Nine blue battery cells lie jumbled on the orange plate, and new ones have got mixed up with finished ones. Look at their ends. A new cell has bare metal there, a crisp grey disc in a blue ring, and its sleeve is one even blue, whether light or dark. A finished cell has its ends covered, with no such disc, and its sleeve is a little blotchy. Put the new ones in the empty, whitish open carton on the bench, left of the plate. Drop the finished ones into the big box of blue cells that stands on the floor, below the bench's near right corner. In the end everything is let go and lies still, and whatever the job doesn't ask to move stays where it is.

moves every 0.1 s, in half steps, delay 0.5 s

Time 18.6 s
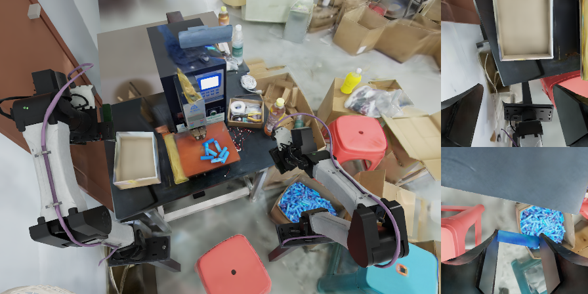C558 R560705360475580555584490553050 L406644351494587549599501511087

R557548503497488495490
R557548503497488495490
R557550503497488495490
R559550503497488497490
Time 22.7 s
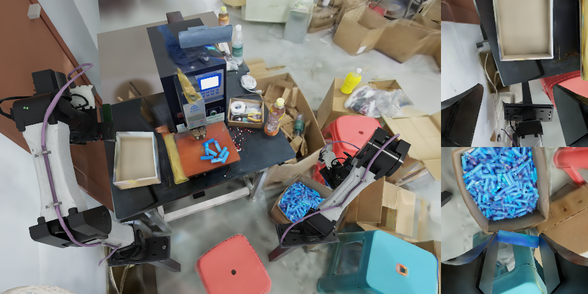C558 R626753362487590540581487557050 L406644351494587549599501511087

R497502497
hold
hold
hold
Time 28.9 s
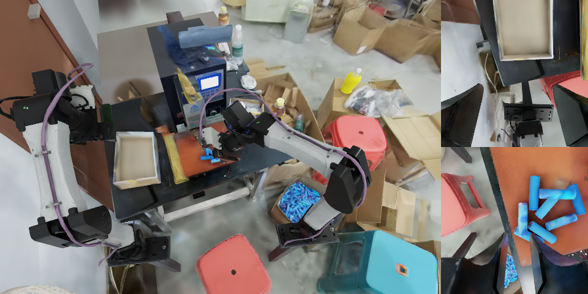C558 R496681353437578504492488599028 L406644351494587549599501511087

R483510512505502503500
R485504511507502504500
R485500511507502504500
R487496511507502506500
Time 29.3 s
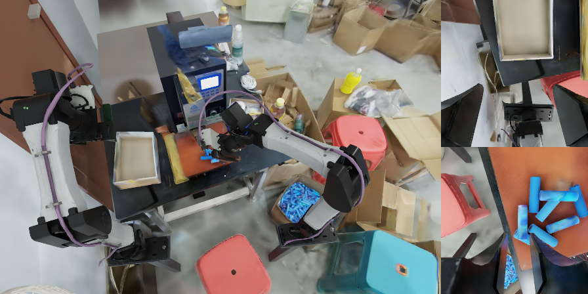C558 R496683353438578504492488599028 L406644351494587548599501511087

R487494511507504506500
R488494509505504503500
R488490509505504503500
R490490510505502503500
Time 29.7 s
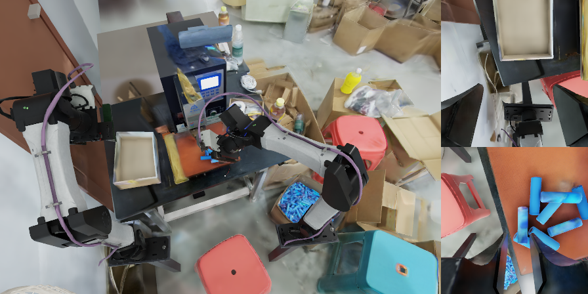C558 R495684353438578504492488599028 L406644351494587548599501511087

R492490508
R494492507
R495494505
R495494503
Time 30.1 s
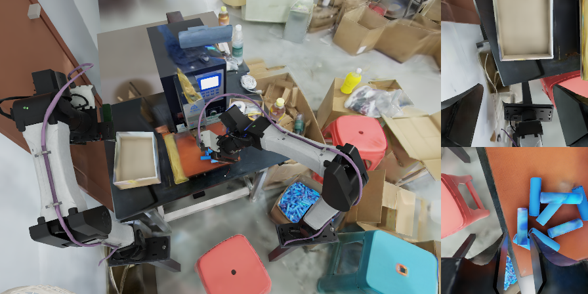C558 R495685354437578506493487599028 L406644351494587548599501511087

R498494502
R498494502
R498494502
R498494502
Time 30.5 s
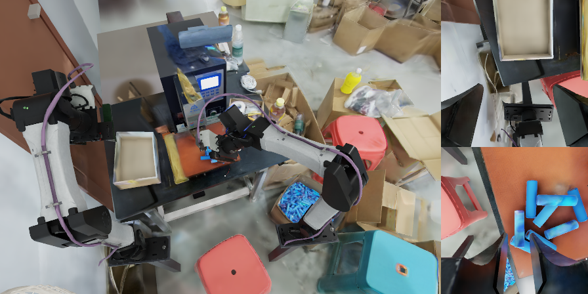C558 R494684354437577507493486599028 L406644351494587548599501511087

hold
hold
hold
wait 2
R498510498
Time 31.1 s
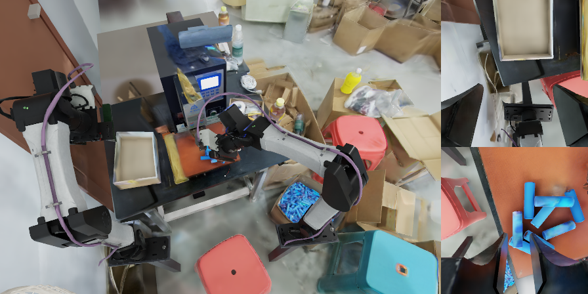C558 R494683355436577508494485599028 L406644351494587548599501511087

R497516497
R494522499500498502500
R494524499
R497528497
R499532496
R501534494
R501534494
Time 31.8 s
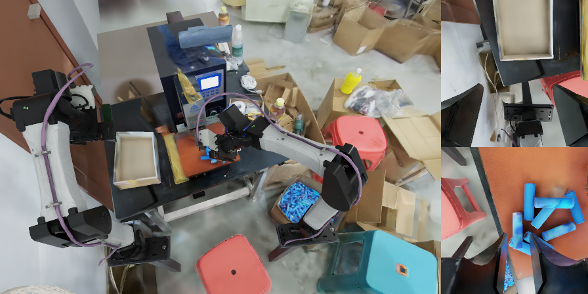C558 R493684355436577508493485599028 L406644351494587548599501511087

R502534492
R501532494
R502528492
R504524493
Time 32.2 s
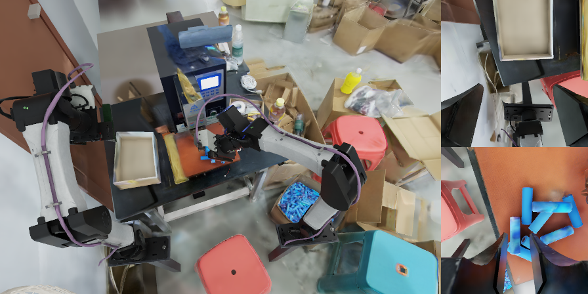C558 R492685356435576508493483598028 L406644351494587548599501511087

R504522491
R506522491
R506522491
R506518493
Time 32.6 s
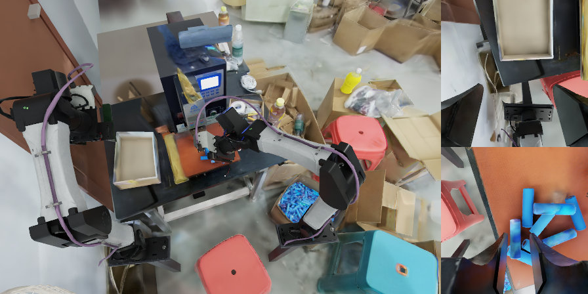C558 R491687356435576508493483598028 L406644351494587548599501511087

R501508496
hold
hold
hold
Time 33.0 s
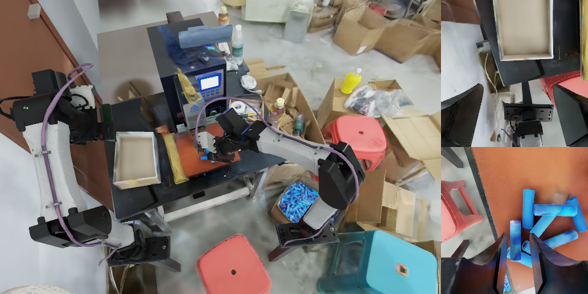C558 R492689355436576508493484598028 L406644351494587548599501511087

R501502496498500500473
R501502496498500500473
R501502496498500500488
R501502496498500500488
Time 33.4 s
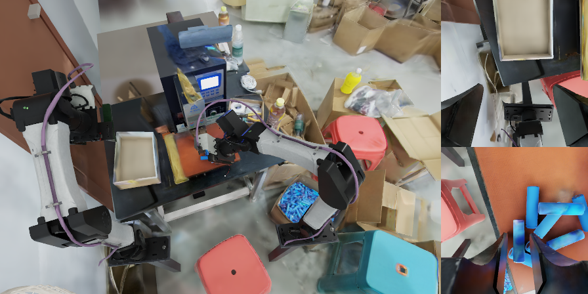C558 R492690355436576508493484598028 L406644351494587548599501511087

R501502496498500500488
hold
hold
hold
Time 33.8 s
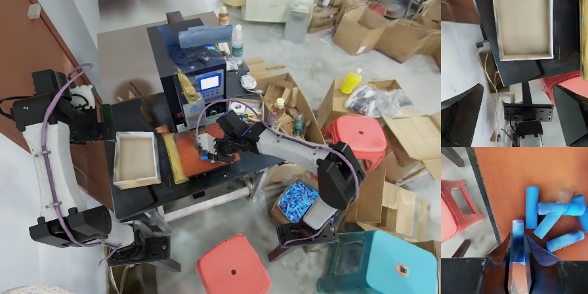C558 R492690355435576508494484599013 L406644351494587548599501511087

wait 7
R501488496 L509502498
R501476494 L517506498
R510456484 L536512494
R520436474 L547514490
R539428462500502500490 L554510488505500503500
R558424452 L554504490509498504500
R572440461505508503490 L553506492511498505500
R586470464504512501490 L553508494509498504500
R593500480501518496490 L550510495509500506500
R593514497501522496490 L550508497509500506500
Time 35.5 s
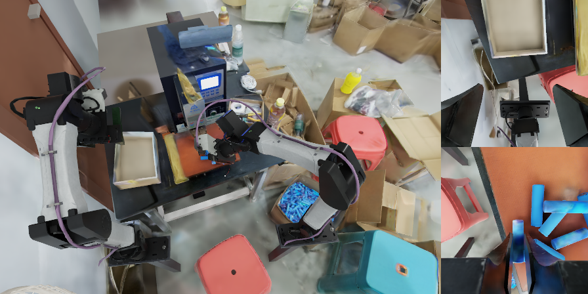C558 R495687351437578505493488599013 L416649349497589545600500506087

R591516513505526497490 L550510497511502505492
R588516518507528497490 L548510495511500505492
R583514523509530498490 L548510495511500505488
R582514529511532498490 L550508497511502505493
